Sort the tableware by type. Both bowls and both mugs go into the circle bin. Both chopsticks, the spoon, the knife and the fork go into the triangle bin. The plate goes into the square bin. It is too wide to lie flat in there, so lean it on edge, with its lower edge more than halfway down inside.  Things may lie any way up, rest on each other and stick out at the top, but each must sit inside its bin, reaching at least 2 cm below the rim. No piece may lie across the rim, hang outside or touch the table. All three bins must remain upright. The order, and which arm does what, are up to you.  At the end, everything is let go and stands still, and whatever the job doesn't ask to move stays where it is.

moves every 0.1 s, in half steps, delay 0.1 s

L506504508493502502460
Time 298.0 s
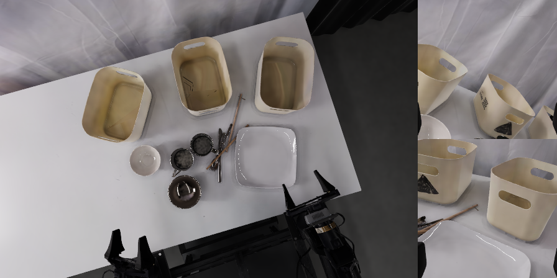C586 R567686227462524589591489541100 L441663192497493600585447498100

L512508517486506506460
L525514535472512512460
L535516547464518515471
L548524565452524521484
L556530578445526525495
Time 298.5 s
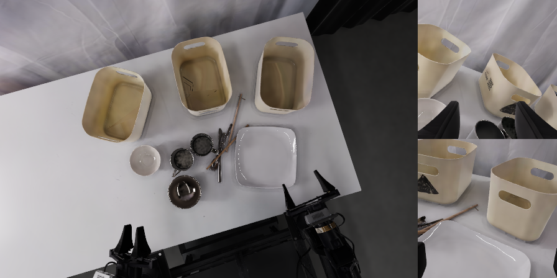C586 R567686227462524589591489541100 L446667199505513599588452502037

L563538590443530528500
L566544599441532530500
L572552607443536531500
L575558613444538533500
L575564615451538534500
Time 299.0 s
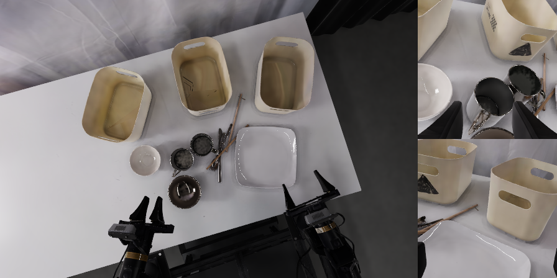C586 R567686227462524589591489541100 L458676220517555582596473498037

L575568615456536532500
L572572613460534534500
L572570610466532533500
L563566596471528530500
L556560583475524526500
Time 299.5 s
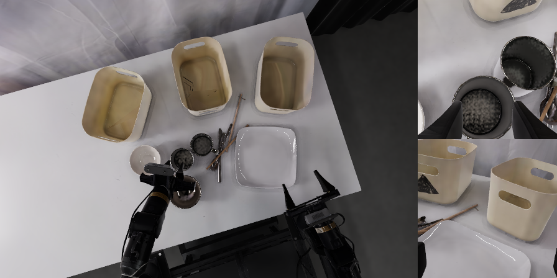C586 R567686227462524589591489541100 L472692243518580557598492480037

L544546561482518519500
L537534546488512516500
L523520525493508510500
L513508512497504506500
L507502504
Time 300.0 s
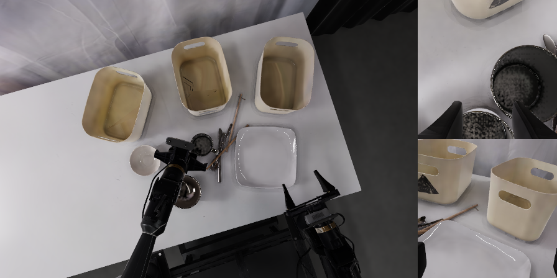C586 R567686227462524589591489541100 L478699252513586548596501472037

L509500503
L509500503
L509500503
L507500501
L504500498
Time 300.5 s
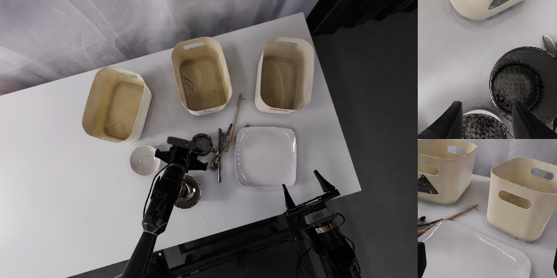C586 R567686227462524589591489541100 L478699253514586548596500472037

hold
hold
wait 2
L506538517
L509574534504502498500
L512578539
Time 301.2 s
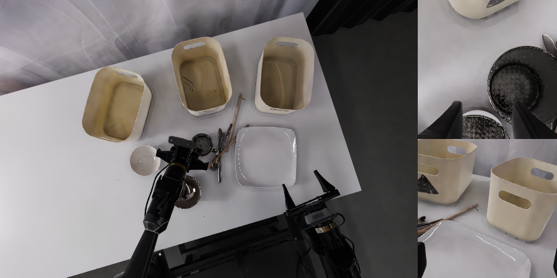C586 R567686227462524589591489541100 L479704254513587547596500472037

L511562538
L508538527
L506520522
L505504518
L503496514
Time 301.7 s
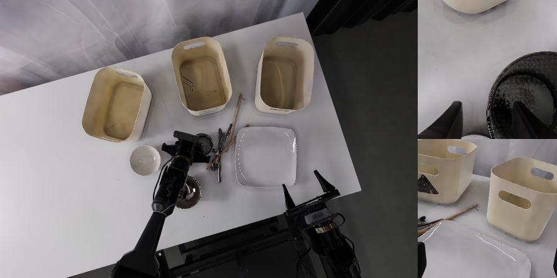C586 R567686227462524589591489541100 L481714258514587548596500472037

L502494510504502498463
L500494508504502498463
L502496507501500499479
L500498506501500499493
L499498504501498499493
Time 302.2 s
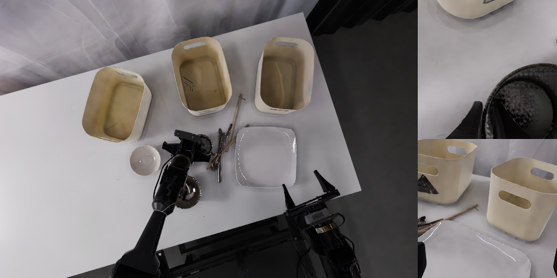C586 R567686227462524589591489541100 L481714259514586548596501471008

L499498501501498499494
hold
hold
hold
hold
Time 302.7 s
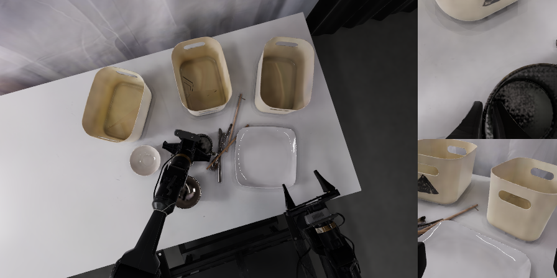C586 R567686227462524589591489541100 L481713259515586549596501471008

L506458508498494496494
L512418517496490493493
L509386525493480487494
L505368527490474485493
L476384516490472488494
L449406504490474490493
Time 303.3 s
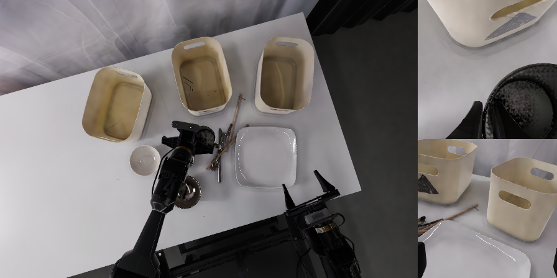C586 R567686227462524589591489541100 L483696265514587547598493483008

L402418495490474496494
L371416493491472497494
L354402508500468497493
L351394521508466497493
L360396543515462495493
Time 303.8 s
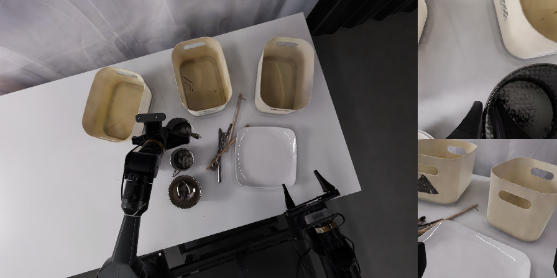C586 R567686227462524589591489541100 L458680268506588547599490506008

L367400556520462494494
L367424564521460492493
L362454564517458494493
L356490562513458495494
L352512558511458497494
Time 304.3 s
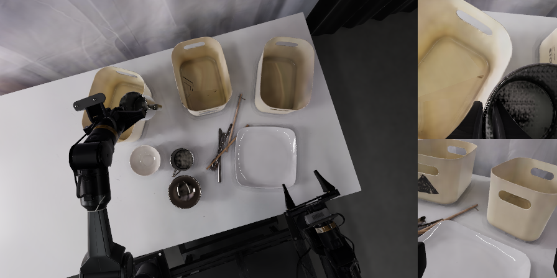C586 R567686227462524589591489541100 L430666283495580560593483531008

L368532552508464500494
L384544547507470504494
L420554543504480507494
L446562540502488510494
L476582537495496511494
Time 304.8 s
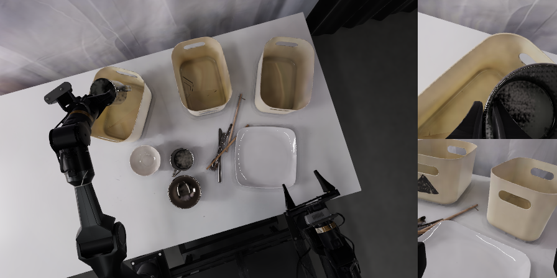C586 R567686227462524589591489541100 L408679292482579559586483548008

L492600537492504514494
L509614534486510517494
L526622530483514517494
L527600521486514515494
L523568514492512512494
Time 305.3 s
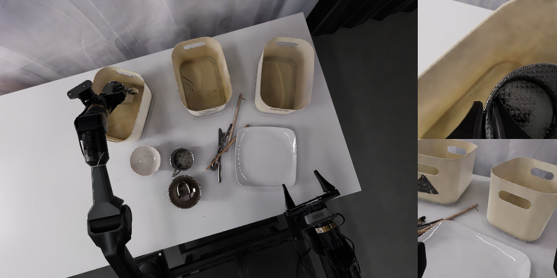C586 R567686227462524589591489541100 L410706297479584550589495546008

L510532510500508508494
L503516508503504506494
L499504504503502506494
L497494503503502506494
L499492501502502504514
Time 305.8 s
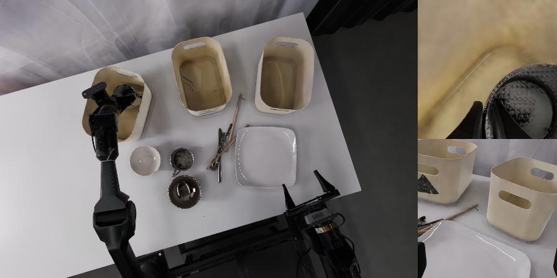C586 R567686227462524589591489541100 L411712298479584550590497543008

L499486501502502504510
L499486501502502504506
L500486500
L497488500
L497490500
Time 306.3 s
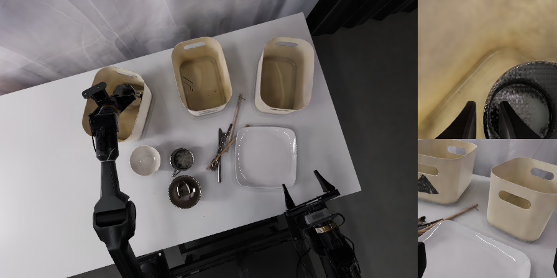C586 R567686227462524589591489541100 L411711298478583551590498543017

L499496499
hold
hold
hold
hold
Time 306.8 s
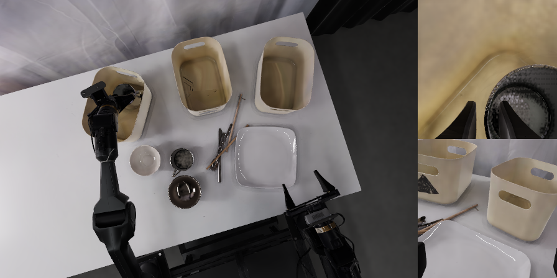C586 R567686227462524589591489541100 L411710298478583552590498543017

hold
hold
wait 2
L508464483499500499500
L516428466496500496500
L534396433491500492500
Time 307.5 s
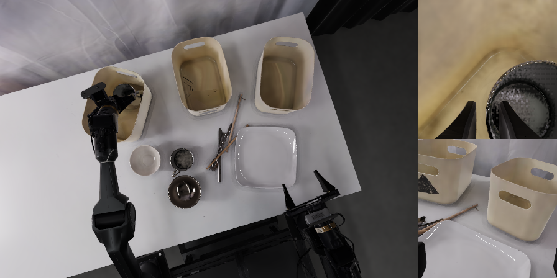C586 R567686227462524589591489541100 L411707296478583551590498543017

L551382408488502489500
L575390392486504489520
L590404387486506492520
L596438393484508493510
L596468398481508493500
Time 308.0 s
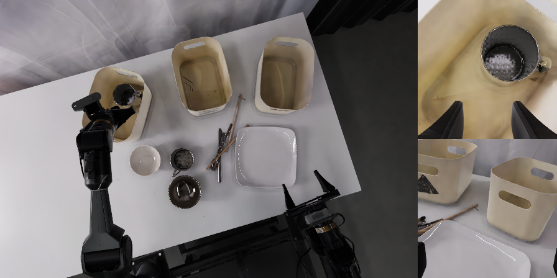C586 R567686227462524589591489541100 L424682277482587546592498539036

L598506400480508492500
L601530394477508492500
L607558390476508494500
L612574388476510494500
L609580394479510493500
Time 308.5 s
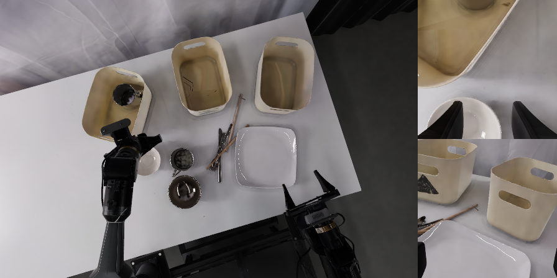C586 R567686227462524589591489541100 L445687254489594533595500532036

L603578400481510493500
L586562421489508495500
L571548440491506495500
L542526468
L519512485
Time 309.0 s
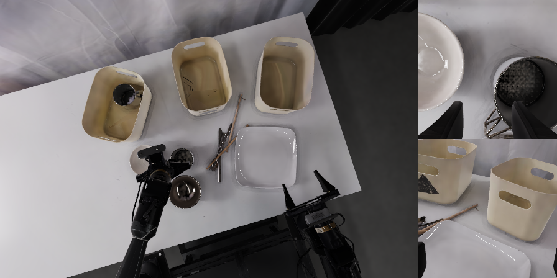C586 R567686227462524589591489541100 L462699238493597525597500525036

L507502496
L504502498
L504502498
L504502498
hold
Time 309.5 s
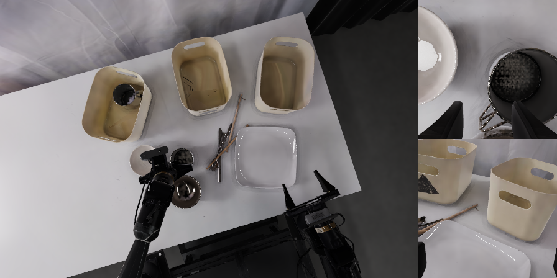C586 R567686227462524589591489541100 L463699238494597525597500525036

hold
hold
hold
L497542506
L496582513
L496590516
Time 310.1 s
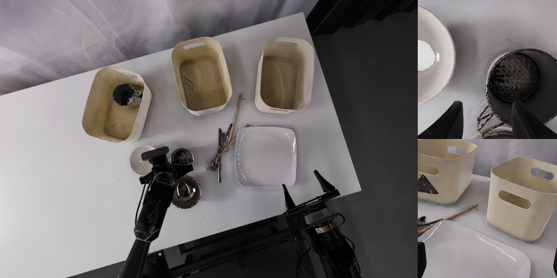C586 R567686227462524589591489541100 L463703238495596526597499525036

L493580516
L492550514
L490534513
L490520507
L490514504
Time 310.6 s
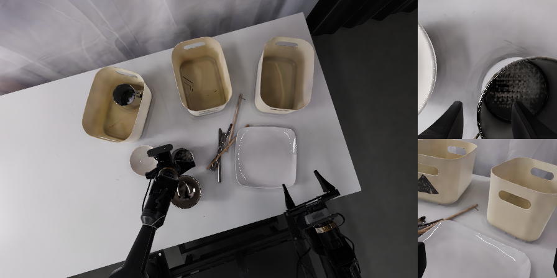C586 R567686227462524589591489541100 L464713240495597526597498525036

L490512502499498501464
L490510502499498501464
L490510502499498501479
L490510499499498501495
L490510499499498501495
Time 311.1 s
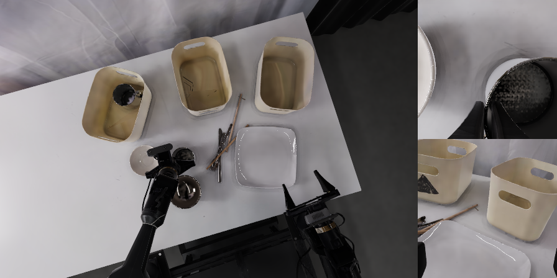C586 R567686227462524589591489541100 L464713241495596526597498526006

L491510497499500501495
L494508497
L496508496
L496508496
L496508496
L496506496
L497506494
L498506496
L498506496
L497506494
L497506494
L498506496
L498506496
L498506496
L490468510500502503495
L482428525503506506495
L463388556510516510495
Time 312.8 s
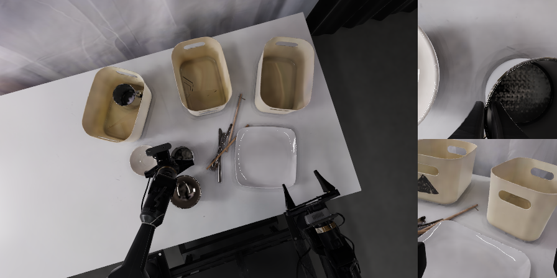C586 R567686227462524589591489541100 L461713242494597525597500526006

L456352587520524514495
L449328598530532515495
L447320591532536516495
L441326577529540522495
L437328570529542525495
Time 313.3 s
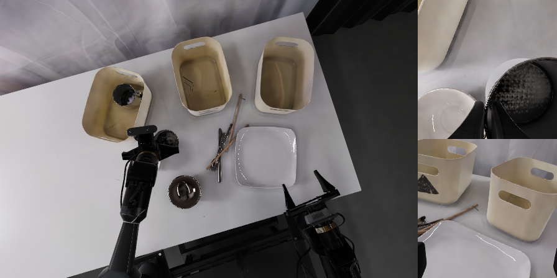C586 R567686227462524589591489541100 L449686259489591539599509507006

L427346574529540528495
L416362580529538530495
L412392584529532528495
L413414586528528526495
L425440559518526525495
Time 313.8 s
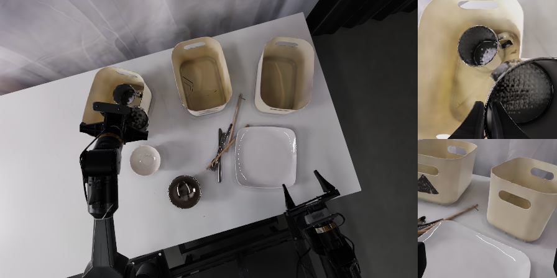C586 R567686227462524589591489541100 L428667276482582554594530486006

L437456537511526527495
L448474508498528526495
L452484493489526526495
L457516487483518515495
L461546488480510503495
